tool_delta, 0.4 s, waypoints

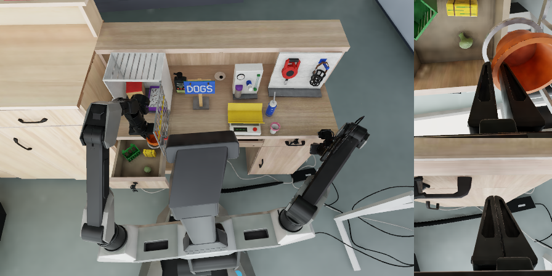R 523 1038 498, 0 70 71, 100 0 0, 0. L -282 908 476, 6 100 1, 100 -6 -1, 7. Camera 997, -1 89 46, 100 2 0

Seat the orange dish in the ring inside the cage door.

L498499515498501500493
